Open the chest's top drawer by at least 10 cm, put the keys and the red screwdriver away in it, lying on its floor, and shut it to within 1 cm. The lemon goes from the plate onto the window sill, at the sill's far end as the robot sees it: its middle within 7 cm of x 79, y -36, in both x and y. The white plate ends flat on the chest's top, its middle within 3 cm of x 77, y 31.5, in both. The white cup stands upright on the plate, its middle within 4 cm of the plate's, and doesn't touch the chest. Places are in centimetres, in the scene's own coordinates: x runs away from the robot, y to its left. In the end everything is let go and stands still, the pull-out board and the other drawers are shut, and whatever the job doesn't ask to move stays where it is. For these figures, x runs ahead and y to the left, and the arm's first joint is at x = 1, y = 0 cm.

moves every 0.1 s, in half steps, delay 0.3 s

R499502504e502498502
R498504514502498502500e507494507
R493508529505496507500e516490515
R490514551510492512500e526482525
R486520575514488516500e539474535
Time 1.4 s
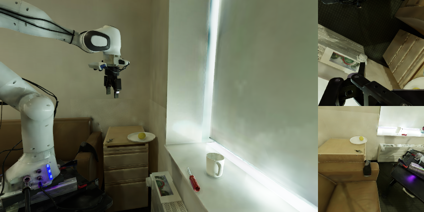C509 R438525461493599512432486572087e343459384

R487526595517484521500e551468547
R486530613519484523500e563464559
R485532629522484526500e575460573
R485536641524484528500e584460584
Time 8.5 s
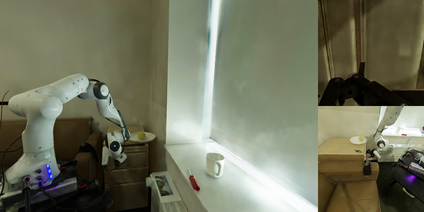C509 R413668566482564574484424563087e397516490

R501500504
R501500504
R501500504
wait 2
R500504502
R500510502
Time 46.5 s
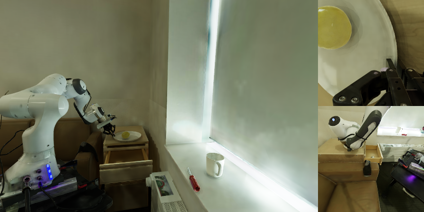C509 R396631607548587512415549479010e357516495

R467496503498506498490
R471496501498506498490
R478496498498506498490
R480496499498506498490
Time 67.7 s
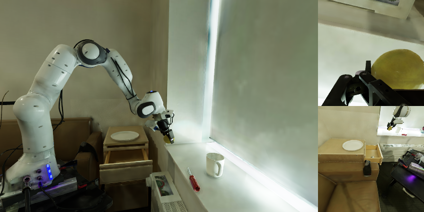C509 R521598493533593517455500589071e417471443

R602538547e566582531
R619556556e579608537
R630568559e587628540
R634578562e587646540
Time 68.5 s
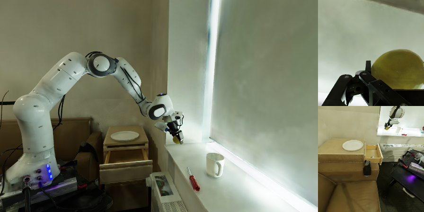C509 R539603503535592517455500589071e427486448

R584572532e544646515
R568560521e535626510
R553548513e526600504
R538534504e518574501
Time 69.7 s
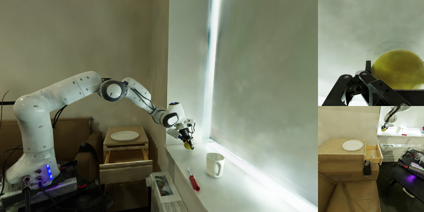C509 R559616514535592518455500589071e438514453

R508522489
R508522489
R509518491
R509514493
R507510493
R507508493
R507508493
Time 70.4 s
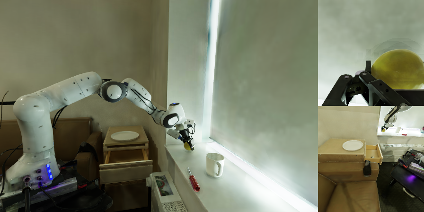C509 R559617513534592517455500589071e438515453

R507508493
R507508493
R507508493
R507510493
R507508493
R505508497
R502506498
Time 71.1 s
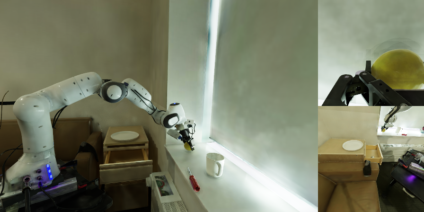C509 R559617513534592517455500589071e438515453

hold
hold
R502502502500500502516
R502502502500500502516
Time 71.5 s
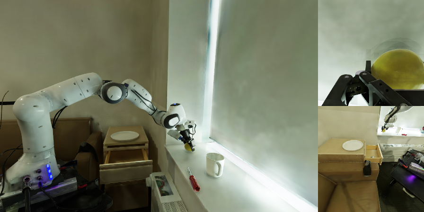C509 R559618512534593516455501589071e439516453

R502502502502500502516
R500502500502500500511
R498506500
R496508499
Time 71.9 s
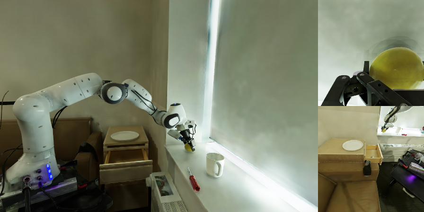C509 R560618512534593516455501589080e439517453

R496508501
R496508501
R496508501
R496508501
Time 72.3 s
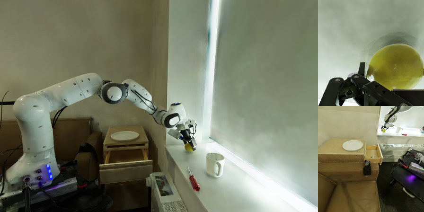C509 R560617512534593516455501589087e439517453

R496508501
R496508501
R488484496
R483460493
R470422485
R455390479
R446364461
R436352445
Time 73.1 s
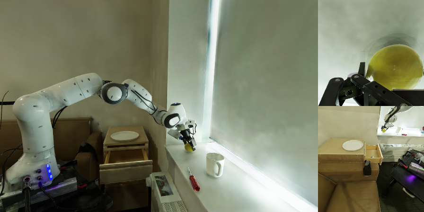C509 R560618512534593517456500590087e439517453

R448378421497504504492
R459408404495508505492
R471438394495512505494
R473466415495510505500
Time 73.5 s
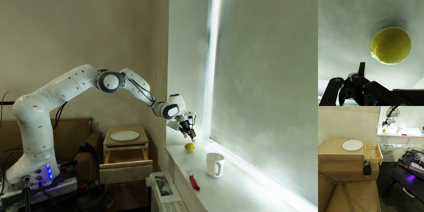C509 R559602511535592517456500590087e436503451

R483480416495510505492
R493484416495512505492
R503482405495516505495
R500482423495514503500
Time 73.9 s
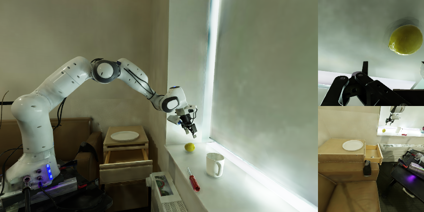C509 R558590498535592514461501592078e432491445

R503480421495514503493
R503480419497514504493
R508478410497516506494
R504480428497512504500
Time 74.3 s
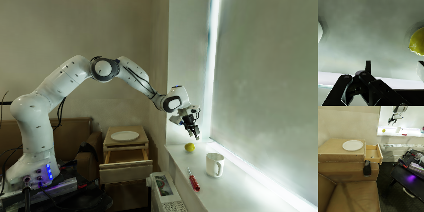C509 R561589486536593510467502594071e433489442

R506478424497514504493
R510476425497514504493
R513476419497516504495
R511478433499514504500
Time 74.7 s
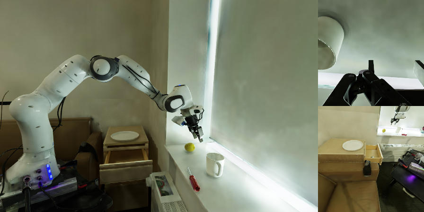C509 R564588476536593507472504596064e433489440

R512480441499512504492
R508482451499510504492
R509484457499510504494
R508486463500510502500
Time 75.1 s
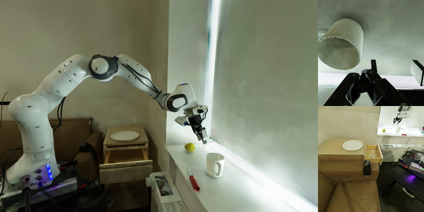C509 R567586464536593503479505598056e434489437

R507488469502508502500
R506492475502506502500
R505494479502506502500
R505494481
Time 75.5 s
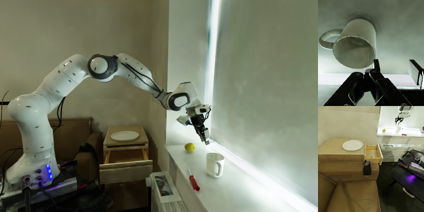C509 R569585457535594500483506598049e435489435

R507494481
R507494481502506502500
R506496487
R503498492
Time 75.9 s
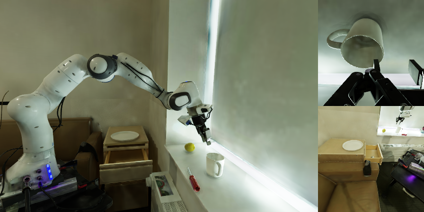C509 R570584454535594500485506599049e435489434

hold
hold
hold
hold
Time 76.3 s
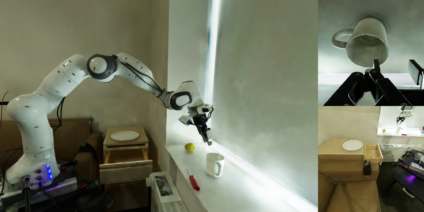C509 R571583452535594499486506599049e435489434

hold
hold
R514524502e513524506
R538582502e537578508
R557640499e558630505
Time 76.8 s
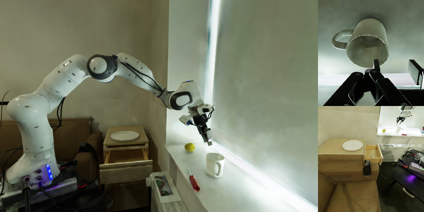C509 R571583451534594499488505599049e436490434

R559654497e558644503
R549616498e545616499
R539562496499496494500
R533512497501496492500
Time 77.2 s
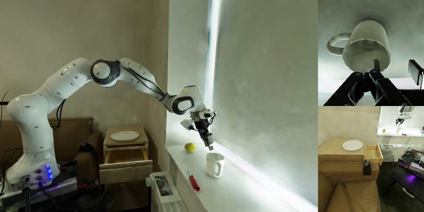C509 R573593451532595499489505599049e439496435

R527486496501498492500
R519482497501498494500
R513490494
R507498493
